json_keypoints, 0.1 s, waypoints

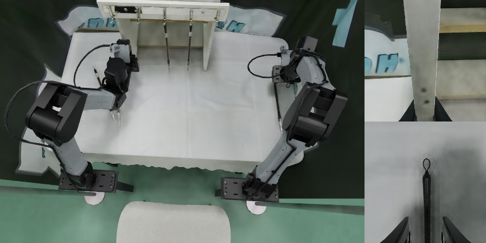R 448 -422 44, 30 0 -95, 5 -100 2, 30. L 493 191 134, 99 3 -16, 2 -100 -1, 12. Camera -46 -47 871, 32 1 -95, 6 -100 1
{"right": {"points": [411.8, -421.8, 159.0, 446.7, -397.1, 44.1, 449.0, -446.9, 44.9]}, "left": {"points": [374.4, 187.5, 152.8, 493.2, 174.8, 133.5, 492.4, 206.5, 133.8]}}

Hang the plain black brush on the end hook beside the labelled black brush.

{"right": {"points": [411.3, -421.6, 157.6, 446.5, -396.2, 42.9, 448.9, -446.4, 43.5]}, "left": {"points": [374.3, 188.3, 153.5, 492.9, 177.9, 133.5, 492.4, 203.2, 133.7]}}
